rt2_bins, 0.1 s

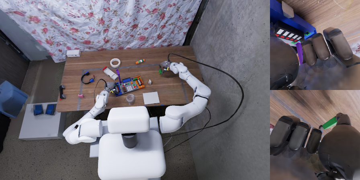R 651 -323 94, 1 0 -100, -100 0 -1, 45, tips -48 -129 238, -49 -185 243, -20 -140 138, -1 -142 133, 16 -149 128. L 496 142 41, 4 -10 -99, 96 29 1, 64, tips -93 126 214, -95 206 218, -43 152 124, -25 150 119, -8 162 112. Camera -192 -21 1305, 47 -1 -88, -6 -100 -1

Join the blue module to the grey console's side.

0 128 128 128 128 128 128 255 128 128 128 128 128 128 128 128 128 128 128 128 128 128 128 128 128 128 128 128 128 64 128 128 128 128 128 128 128 128 128 128 128 128 128 128 128
